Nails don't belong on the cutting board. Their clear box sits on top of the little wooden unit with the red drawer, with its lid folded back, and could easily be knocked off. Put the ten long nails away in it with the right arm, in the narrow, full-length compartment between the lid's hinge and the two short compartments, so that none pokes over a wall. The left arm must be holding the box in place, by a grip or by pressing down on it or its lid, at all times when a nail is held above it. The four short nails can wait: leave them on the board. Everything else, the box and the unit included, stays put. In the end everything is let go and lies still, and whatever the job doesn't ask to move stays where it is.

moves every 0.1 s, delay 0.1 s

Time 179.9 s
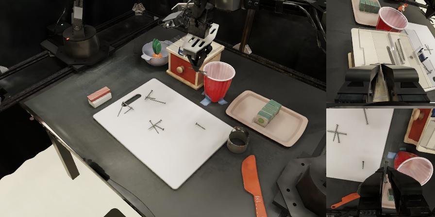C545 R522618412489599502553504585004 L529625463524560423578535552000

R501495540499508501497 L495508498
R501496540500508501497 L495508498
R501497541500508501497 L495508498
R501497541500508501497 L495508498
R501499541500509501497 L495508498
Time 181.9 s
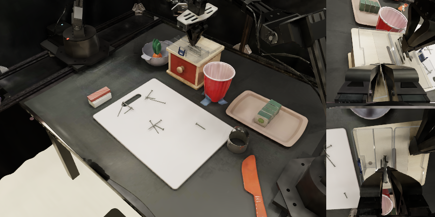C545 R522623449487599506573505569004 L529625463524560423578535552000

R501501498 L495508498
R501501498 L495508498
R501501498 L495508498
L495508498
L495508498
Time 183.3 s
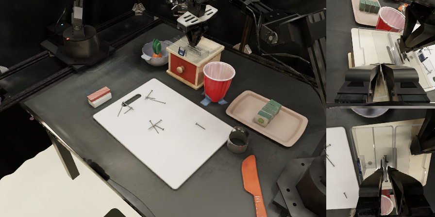C545 R523624449487599505573506568012 L529625463524560423578535552000

R499493500 L495508498
R499484500 L495508498
R499475501 L495508498
R494474491500506500500 L495508498
R490477482500512500500 L495508498
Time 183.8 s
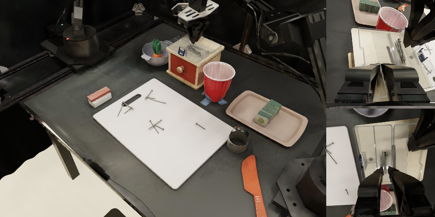C545 R523618448488599505574506566009 L529625463524560423578535552000

R483484471500517500513 L495508498
R478490463499519501513 L495508498
R483496473499512500508 L495508498
R486501474499512500500 L495508498
R487506470498517499500 L496507498
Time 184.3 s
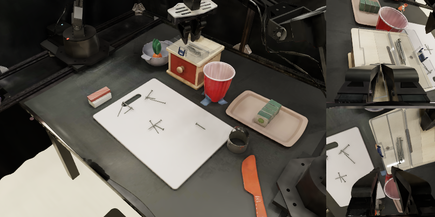C545 R517614437489599506588507546021 L529625463524560423578535552000

R490504477499513500500 L496507499
R485506473499513500500 L496507498
R485509470499517500500 L496507498
R488507477499512500500 L496507498
R486510474499512499500 L496507498
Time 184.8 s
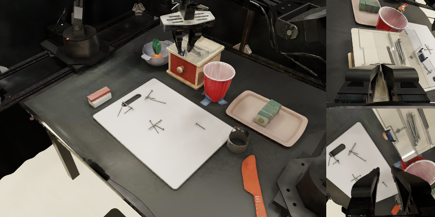C545 R512616426490599507597508523021 L529625463524560423578535552000

R485512471498517499500 L496507498
R490510478498513499500 L496507498
R487512475499512500500 L496507498
R487516471498517500500 L496507498
R489512478499512500500 L496507499
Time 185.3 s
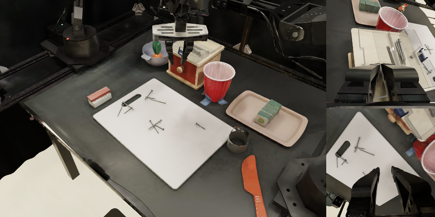C545 R507620416492599506600508497021 L529625463524560423578535552000

R487515475498512499500 L496507499
R487518472498517499500 L495508498
R491515479499512499500 L495508498
R489517477499512499500 L496507498
R488521474498517499500 L496507498
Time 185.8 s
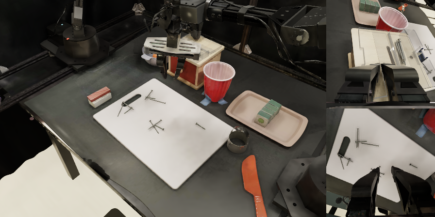C545 R503626407493600506597508477021 L529625463524560423578535552000

R491517480498513499500 L496507498
R490520478498512499500 L496507498
R490526476498517499500 L496507498
R493522481498513499500 L496507499
R492526479498512498500 L496507498
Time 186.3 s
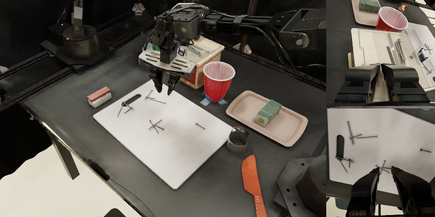C545 R499633398494600505588508454021 L529625463524560423578535552000

R493532480498516498500 L496507498
R495529484498512498500 L495508498
R496532486497510498500 L496507498
R499533489497511497500 L496507498
R500534490497512497500 L496507498
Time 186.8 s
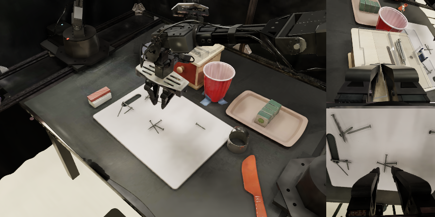C545 R496640393494600505577508436021 L529625463524560423578535552000

R500530490497509497500 L496507498
R501527492498505497500 L496507498
R502525495498502497500 L496507499
R503524495498500497500 L496507498
R504522496498500497500 L496508498
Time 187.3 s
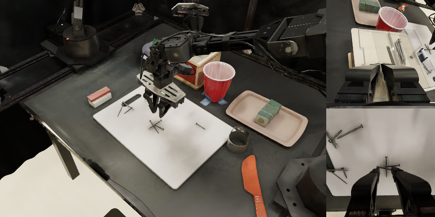C545 R496647392494600504571507430021 L529625463524560423578535552000

R504521496498500497500 L495507498
R503521496499500497500 L496507498
R504522496499500497500 L496507499
R503518496498500497500 L496507498
R504516496498500497500 L496507498
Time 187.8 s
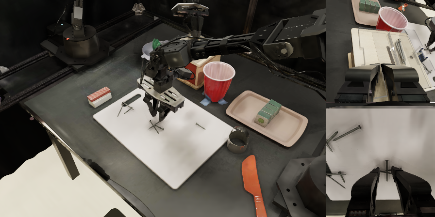C545 R495650392494600504571507430021 L529625463524560423578535552000

R503513496498500497500 L496507498
R504512496499500497500 L496507498
R504512496499499497500 L496507498
R503512496499499497500 L496507498
R503510497 L496507498
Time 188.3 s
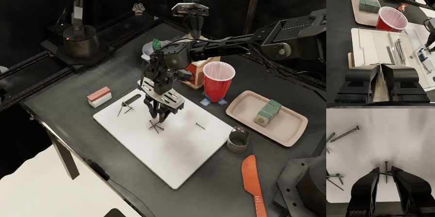C545 R496652391496600503571506430021 L529625463524560423578535552000

R502506498 L496507498
R502502499 L495508498
L496507498
L496507498
L496507498
L496507498
L496507498
L496507498
L496507499
R500499500 L496507498
R500499500500500500479 L496507499
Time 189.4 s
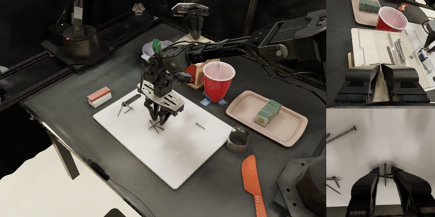C545 R496653391497600503571505430021 L529625463524560423578535552000

R500499500500500500479 L496507498
R500499500500501500491 L496507498
L496508498
L496507498
L496507498
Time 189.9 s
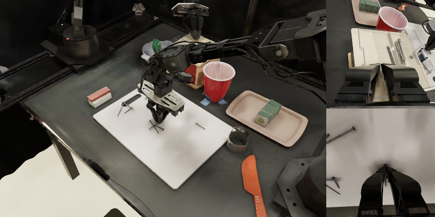C545 R496653391497600503571504430002 L529625463524560423578535552000

R500493500 L496507498
R499487500 L496507498
R499475501501495500499 L496507498
R497463504502490502499 L496507498
R496451510503483503499 L496507498
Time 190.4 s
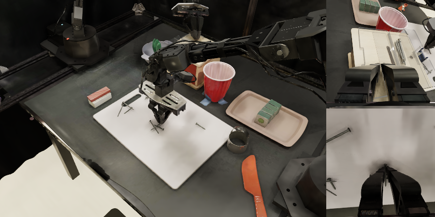C545 R498650390500600501574501433002 L529625463524560423578535552000

R497446515504480504499 L496507498
R497460513504487504499 L495507498
R497475511503495504499 L496507498
R496484509503500503499 L496507498
R496486507502500503499 L496507498
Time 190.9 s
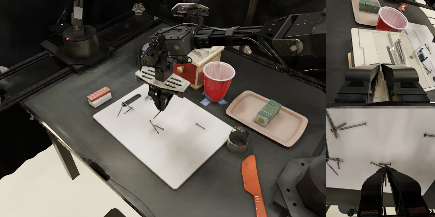C545 R498640391499600503585502447002 L529625463524560423578535552000

R496487507502500503499 L496507498
R495488507502500504499 L496507498
R496490505502500503499 L496507498
R498493504 L496507498
R499497502 L496507499
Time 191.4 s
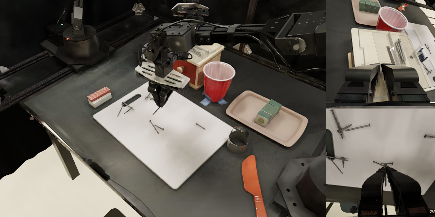C545 R497637393497600504585505447002 L529625463524560423578535552000

R499498501 L496507498
L496507498
L496507498
L496507498
L496507498
R504490509501492500499 L496507498
R508479518502484500499 L496507498
R513474528503481500499 L496507498
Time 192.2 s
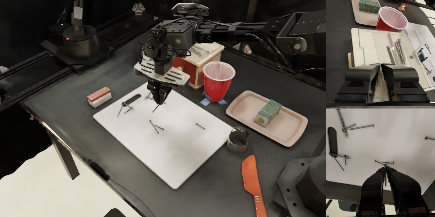C545 R497633395495600505590507456002 L529625463524560423578535552000

R515474533503481500499 L496507498
R516478534503480500499 L496507499
R516479535503480500499 L495508498
R515481536503480500499 L496507498
R515484536503480500499 L496507498
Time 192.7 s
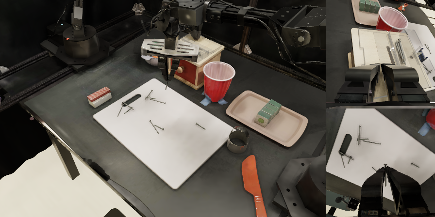C545 R503622410492599508599509489002 L529625463524560423578535552000

R516489536502480499499 L496507498
R516493537502480498499 L496507498
R516496537502480498499 L497507499
R516497537502480499499 L496507498
R516500537501480499499 L496507499
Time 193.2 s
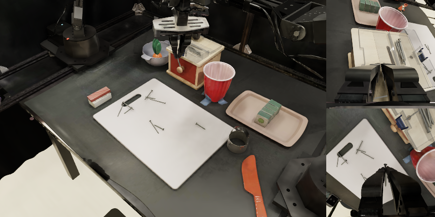C545 R509615425488599511597509523002 L529625463524560423578535552000

R516501538501480499499 L496507498
R516502539501480499499 L496507499
R515502538501480500499 L496507498
R515506537501481500499 L496507499
R514507534501483500499 L496507498
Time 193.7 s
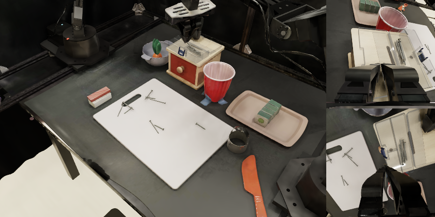C545 R516612442485598511584507554002 L529625463524560423578535552000

R510509525500487499499 L496507498
R506513518499491500499 L496507498
R502518512499493500499 L496507498
R502519510499494500499 L495508498
R502517509500495500499 L496507498
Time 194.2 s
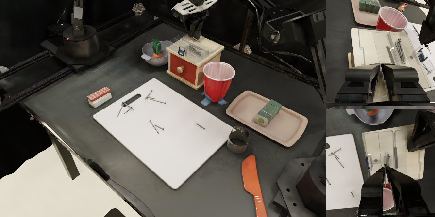C545 R520615449484598510574505567002 L529625463524560423578535552000

R502514507499497500499 L496507498
R499515504 L496507498
R499515501 L496507499
R498516500 L496507498
R499518499 L496507499
